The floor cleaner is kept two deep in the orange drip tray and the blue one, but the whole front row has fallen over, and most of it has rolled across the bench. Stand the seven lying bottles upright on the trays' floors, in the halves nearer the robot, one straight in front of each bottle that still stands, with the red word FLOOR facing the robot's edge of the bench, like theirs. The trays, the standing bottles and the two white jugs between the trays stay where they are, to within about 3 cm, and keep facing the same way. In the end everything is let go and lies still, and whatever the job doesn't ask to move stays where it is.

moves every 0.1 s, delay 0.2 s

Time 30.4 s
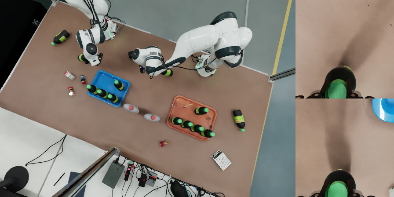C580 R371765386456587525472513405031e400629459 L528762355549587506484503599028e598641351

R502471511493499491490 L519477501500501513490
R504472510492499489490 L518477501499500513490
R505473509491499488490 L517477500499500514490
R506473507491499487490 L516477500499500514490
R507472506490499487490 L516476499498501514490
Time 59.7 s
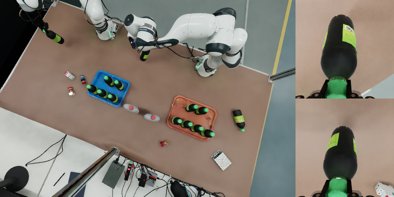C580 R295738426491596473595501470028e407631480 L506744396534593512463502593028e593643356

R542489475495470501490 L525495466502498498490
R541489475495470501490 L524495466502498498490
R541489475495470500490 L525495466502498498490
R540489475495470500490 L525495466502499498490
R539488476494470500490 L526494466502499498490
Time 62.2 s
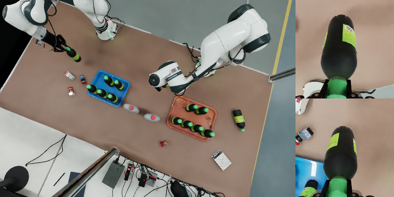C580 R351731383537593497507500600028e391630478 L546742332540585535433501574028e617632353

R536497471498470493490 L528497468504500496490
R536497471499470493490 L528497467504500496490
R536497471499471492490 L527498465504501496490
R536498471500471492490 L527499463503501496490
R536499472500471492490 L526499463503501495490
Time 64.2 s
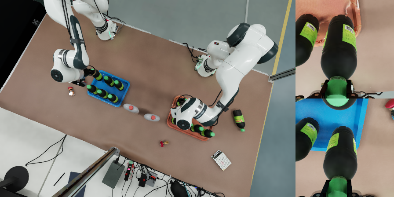C580 R394743346512589543404499528028e395637427 L577745288532580550416499555028e621636337

R502516500501490496490 L506517486502505497490
R501514501500492496490 L506516486502505497490
R501512501500494497490 L505515488502506497490
R501511502500495497490 L505514489502506497490
R502509504501496497490 L504513490502506498490
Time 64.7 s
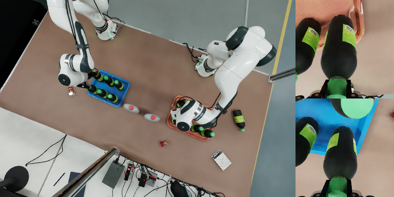C580 R395750345508589545402500518028e396639422 L578749286532580551416499554028e621637334

R502509505501496497490 L504514491502505498490
R501509505501496497490 L505514491503505498490
R501509505500497497490 L506514492503505497490
R501506506500497497490 L506512492503506497490
R502504506500497497490 L505510492502506497490
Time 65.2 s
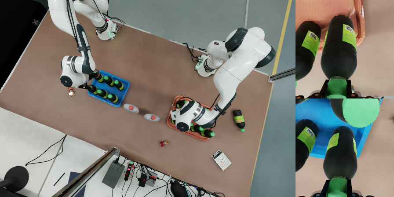C580 R395753344507589545401499517028e396641421 L578752285532580551416499554028e620638333

R502502507501497496490 L505508492502506498490
R502501508501497496490 L504507492502506498490
R502501508501497496490 L505506493502506498490
R502501508501497496490 L503506494502505498490
R502501508501498497490 L500504496502503498490
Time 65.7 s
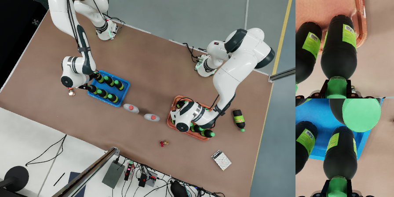C580 R395755344507589544401499516028e396641420 L579753285533580550417499556028e620639332

R502501507501499497490 L499501498
R502501507
R502501507
R503500507 L501499502
R503500506 L502499502
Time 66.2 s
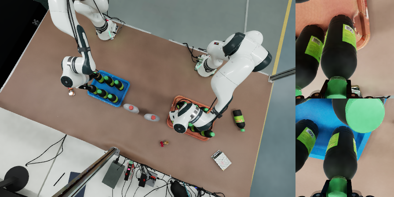C580 R394755344507589545401501513028e396641420 L579755283536578550419500559028e618640329

R504500505 L501499502
R504500503 L501499502
R503500501 L501499502
R502500499 L501499502
R502500498 L501499502
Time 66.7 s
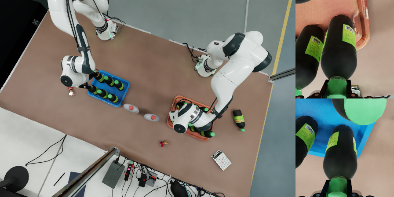C580 R395755346508589546401502514028e395640421 L579755283536578551419500559028e619641328

R501500498 L501499502
R501500498 L501499502
R501500497 L501499502
R501500497 L501499502
R501500497 L501499502
R500500497 L501499502
R500500497 L501499502
R499500497 L501499502
R499500497 L501499501
R499500497
R499500498
R499500497
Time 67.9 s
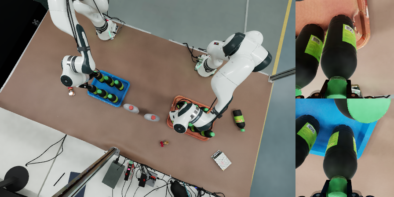C580 R395755346509588546401503514028e395640421 L579755283537578551419500559028e619640329

R499500497
R499500498
R499500497
R499500498
R499500498
R499500498499500501532 L499501500500499500532
R499500498499500501532 L499501500500500500532
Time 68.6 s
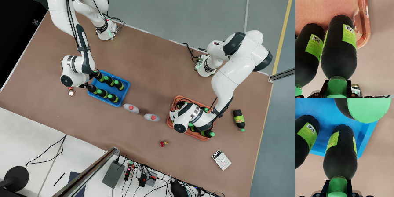C580 R396755346509588546401503514028e395640421 L579754283537578550419500559028e619640329

R499500498499500501532 L499501500500500501532
R499500500500500501523 L499501500500500501524
R499501502501500501509 L499503501501500500512
R499502503 L500504501
R499502503 L500505501
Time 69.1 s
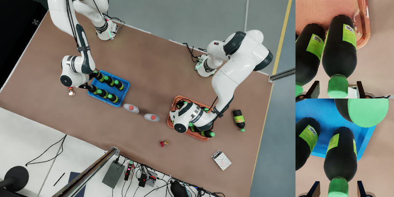C580 R395754345509589545401503514060e395640421 L579754283536579550419500558060e619640330

R499502503 L499504501
R499502503 L499504500
R499502503 L498503499
R499502503 L498503499
R499502503 L498503499
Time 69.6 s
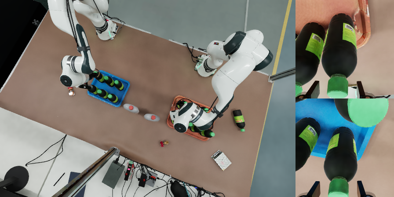C580 R396754345509589545401503514060e396640421 L579754284537578550419500558060e619640330

R498497502 L497493497
R498492500 L496483494500499501500
R498486499 L498471489499498501500
R498480497 L501460485498496502500
R497474496 L511459480497495502500
R496470496498499501500 L520461477497494503500
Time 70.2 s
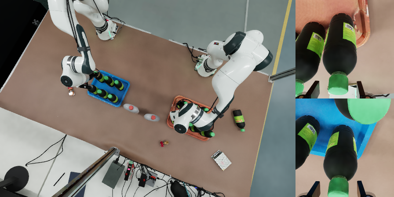C580 R396754346509588546401503515060e396640421 L579751282536578551418500558060e619640330

R495468497496499501500 L529470476497493503500
R495468499494499501500 L535479475497494503500
R494469502494500502500 L537486476497494503500
R494470504494500502500 L538490477497494503500
R494474508494500502500 L538493476496494503500
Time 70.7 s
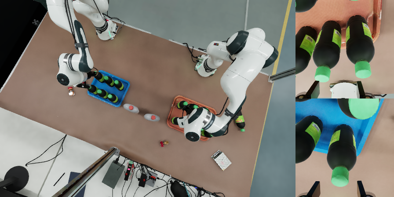C580 R395746344509590543401503514060e395639424 L588742273530581551413501550060e623638331

R494476510494500501500 L537494476495495503500
R494478511493500501530 L538494476494495503500
R493480511493500502530 L539494477494495503500
R493481511492500502529 L540495478494495502500
R493482510492500502515 L542496479493495502500
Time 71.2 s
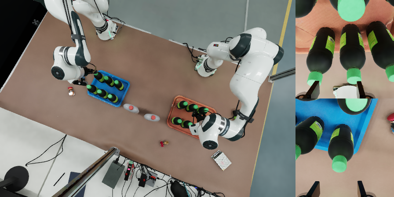C580 R395738345508592538401502514068e395635431 L602742264523583551409500541060e628638330

R493483510492499501500 L542497479493495502500
R493483510492499501500 L543498480493495501500
R492484511492500502500 L544499482494495501500
R492484511492500502500 L544499483494495501500
R492485511492500501500 L544501484494495501500
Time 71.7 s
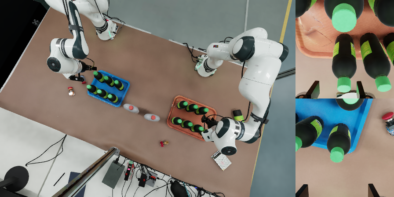C580 R393732348506594533401502514090e394632439 L617743255516586549405499531060e632638329

R492485511492500501500 L544502484494494501500
R492486510493500501500 L544504485494494500500
R492487509494500501500 L543506485494494500500
R493490507494500501500 L543507486494495500500
R494493505495500501500 L542509486494495501500
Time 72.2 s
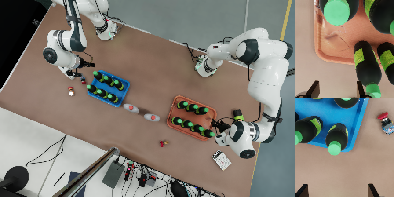C580 R392727351505596527401502514090e394630447 L634745248510589545402500521060e636638328

R495496503496500501500 L543510486494495501500
R495498502497500501500 L543511485495494501500
R495498501497500501500 L542512486495494501500
R495498500497500501500 L541513486495494501500
R495498500497500501500 L540514485495494501500
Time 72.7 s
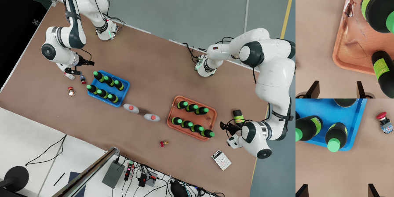C580 R392725353505596526401502514090e393629450 L651748244505592540401501511060e640638327

R496498501497500501500 L540514485495494501500
R498498502 L541514485495494501500
R499498502 L541514485495494501500
L542514485495494501500
L542513485495494501500
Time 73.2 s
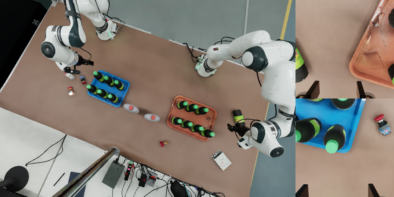C580 R390725352504597523401501514090e393629452 L667753241502594535400502501060e645640325

L542514485495495501500
R500502498 L542514485495495500500
R500501498 L542515485495495500500
L542516485495495500500
L543516486495495500500
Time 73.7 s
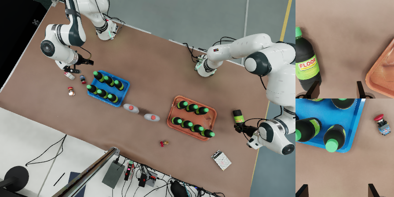C580 R390725353504597523401501514090e393629453 L684759239499595530400502491060e649642322

L543516487495496500500
L531511488497498500500
L527510489497498500500
L523509488497499500500
L523508488497499500500
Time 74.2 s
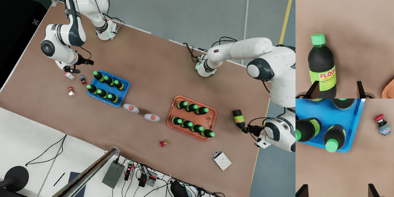C580 R390725353504597523401501514090e393629453 L698765238497597526401502483060e654646318

L517505490
L516505490
L514504490497501500500
L514504490
L514503491
